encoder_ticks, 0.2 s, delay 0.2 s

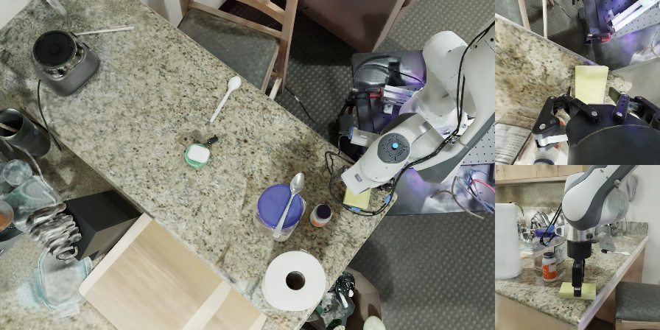R joints 28 -24 17 -159 11 136 -38, 265 257 17, 0 0 -100, -95 30 0, 87. Camera 601 573 1401, -1 -27 -96, -100 4 0
2369,1776,2241,242,2171,3595,1620,87

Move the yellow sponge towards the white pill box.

2367,1788,2242,249,2170,3597,1625,87
